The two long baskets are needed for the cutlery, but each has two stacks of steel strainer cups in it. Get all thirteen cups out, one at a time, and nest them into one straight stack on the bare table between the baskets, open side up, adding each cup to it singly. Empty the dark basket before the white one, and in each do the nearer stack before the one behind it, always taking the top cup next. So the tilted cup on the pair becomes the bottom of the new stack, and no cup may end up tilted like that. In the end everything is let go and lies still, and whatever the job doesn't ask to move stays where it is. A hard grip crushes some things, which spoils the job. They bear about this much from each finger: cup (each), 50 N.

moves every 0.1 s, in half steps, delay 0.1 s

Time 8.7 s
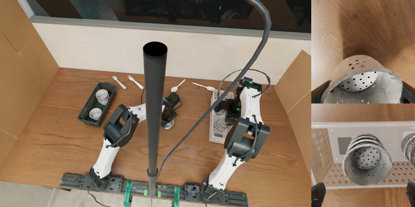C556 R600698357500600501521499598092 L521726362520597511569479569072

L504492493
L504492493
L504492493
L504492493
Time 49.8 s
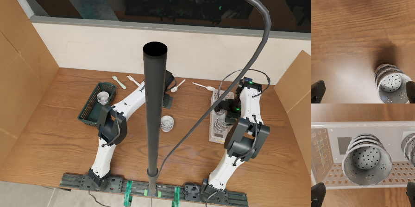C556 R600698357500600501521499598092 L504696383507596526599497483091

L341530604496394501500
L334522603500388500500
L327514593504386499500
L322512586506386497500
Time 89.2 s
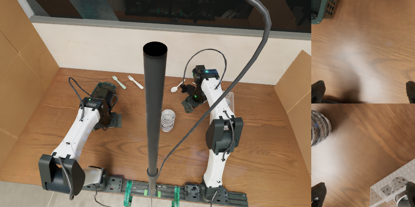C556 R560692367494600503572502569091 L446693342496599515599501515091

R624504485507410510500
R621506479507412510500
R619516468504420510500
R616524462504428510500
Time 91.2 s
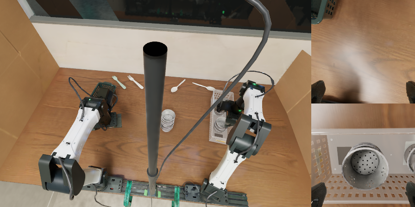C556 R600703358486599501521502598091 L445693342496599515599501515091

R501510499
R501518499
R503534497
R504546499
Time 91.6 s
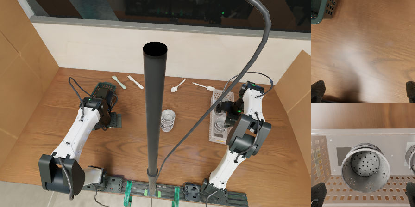C556 R600706358486599501521502598091 L445693342496599515599501515091

R503550497
R500550497
R500538497
R500528497
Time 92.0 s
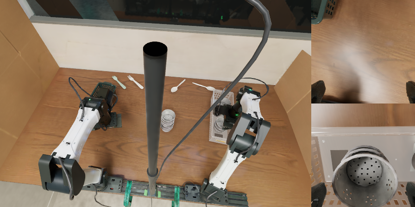C556 R600713358486599501521502598091 L445693342496599515599501515091

R501512499500500500495
R500506500500500500495
R501502501500500500492
R501500501501500499492
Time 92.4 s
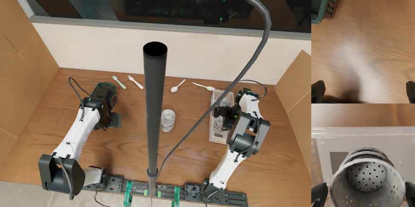C556 R600716358485599500521503598084 L445693342496599515599501515091

R501500501501500499492
R501500501500500500492
R501498501500500500492
R501498501501500499492
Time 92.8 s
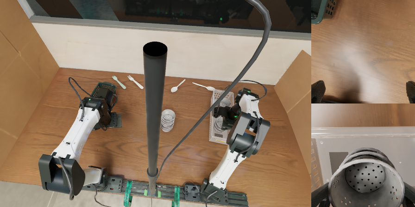C556 R600716358485599500521503598074 L445693342496599515599501515091

R501498501501500499492
R501498501500500500495
R506472511506500497506
R509446520510500496500
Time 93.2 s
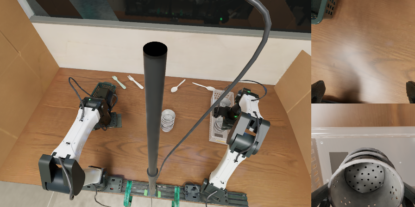C556 R600716358485599500521503598074 L445693342496599515599501515091

R507412524511500494500
R504388521510500496500
R473382530510510496500
R441382540511520497500
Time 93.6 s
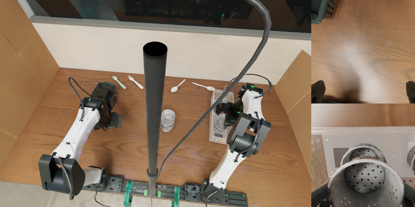C556 R601704359486599501521502598074 L445693342496599515599501515091

R404402543508536500500
R379416543509548503500
R367428532509560506500
R366426522509570506500
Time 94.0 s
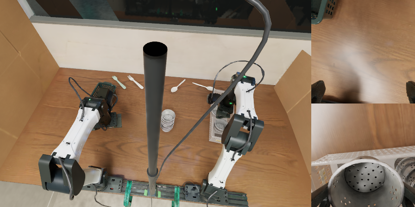C556 R584696366486599503536503593074 L445693342496599515599501515091

R361422512510576507500
R361426504510580507500
R363432497509580508500
R366440488507580507500
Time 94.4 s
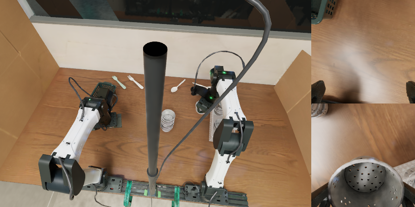C556 R560687368485598510562502578074 L445693342496599515599501515091

R370448478506576506500
R374452474507572504500
R382460466509560503500
R392470461508550500500
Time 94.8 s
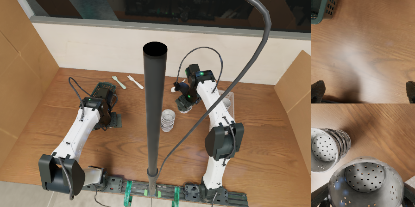C556 R536683364486598514581504558074 L445693342496599515599501515091

R418492464506536497500
R442510471504526496500
R469514480504520496500
R483508486506516497500
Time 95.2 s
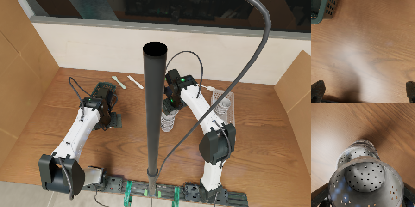C556 R523688359489599513587504549074 L445693342496599515599501515091

R494494492508510497500
R500484494508508497500
R501476496510506499500
R500474497510504499500
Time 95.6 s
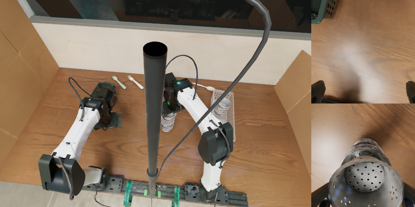C556 R522690358490599512589504546074 L445693342496599515599501515091

R500474497510504499500
R500474497510502499500
R501476499510502499500
R503484500506502500500
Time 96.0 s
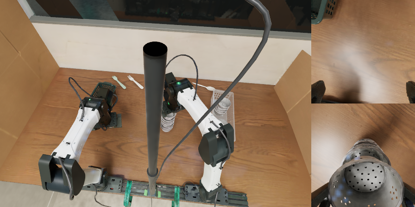C556 R522687358490598516589502545074 L445693342496599515599501515091

R503494500
hold
hold
hold
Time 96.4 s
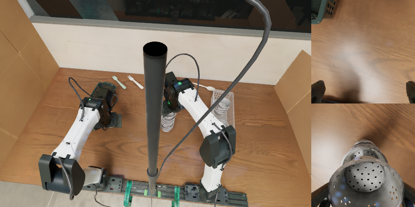C556 R522687358490598517590501544074 L445693342496599515599501515091

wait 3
R497508500
R497514500496500499500
R497518500
R496524501493500499500
R497530503491500497500
R497532503491500497500
R497536503490500496500
R497536503490500496500
R497536503490500496500
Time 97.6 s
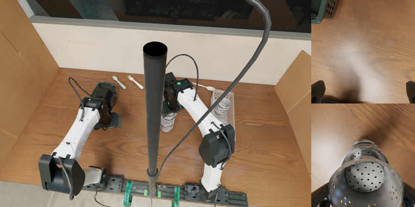C556 R522689358491598515590501544074 L445693342496599515599501515091

R497536503490500496500
R497536503490500496500
R497534503490500496500
R497536503490500496500
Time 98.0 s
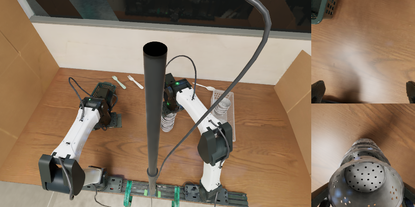C556 R522691359493599512590501544074 L445693342496599515599501515091

R497536503490500496500
R496532501491500497500
R496534501490500496500
R497536500490500496500
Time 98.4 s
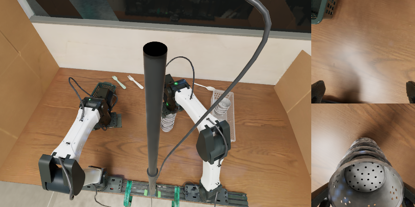C556 R522693359493599511590501544074 L445693342496599515599501515091

R499538501490500496500
R500500500500500500500
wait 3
R500502500500500500518
R500502500500500500518
R500502500500500500511
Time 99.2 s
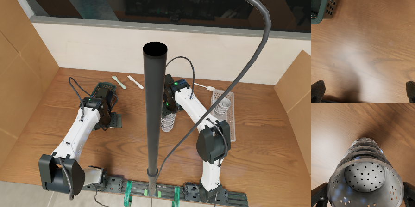C556 R522693359493599511590501544091 L445693342496599515599501515091

hold
R500488500
R500476500
R506446506
R509418514
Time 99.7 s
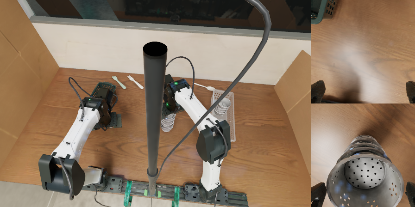C556 R523691357495600508590501544091 L445693342496599515599501515091

R547432538507488504500
R587466555504476504500
R626502554500460503500
R632518546500444503500
